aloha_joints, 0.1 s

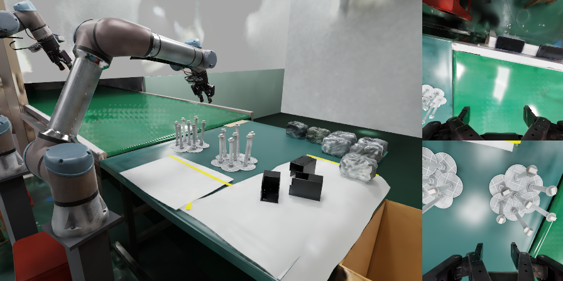R joints 88 -59 69 -120 -89 -2, 798 -199 260, 35 0 -94, 0 100 0, 49. L joints 72 -126 113 -103 -81 -16, 376 364 423, 47 1 -88, 0 100 1, 88. Camera -303 -982 489, 78 53 -32, 56 -83 0
[1.261, -2.197, 1.972, -1.798, -1.417, -0.272, 1.00, 1.529, -1.030, 1.205, -2.097, -1.551, -0.028, 0.56]

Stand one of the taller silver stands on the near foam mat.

[1.261, -2.197, 1.972, -1.798, -1.417, -0.272, 1.00, 1.635, -0.886, 1.123, -2.153, -1.591, 0.071, 0.55]
